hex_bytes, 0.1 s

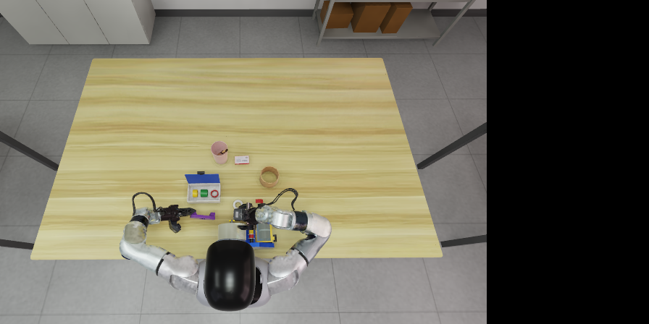R -11 932 184, -57 82 11, -3 11 -99, 59. L -202 1013 224, 84 49 21, 51 -86 -1, 12. Camera 1101, 0 92 40, 100 0 0

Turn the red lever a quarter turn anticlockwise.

8757737CD84388D7E161A800800800800800800F1B
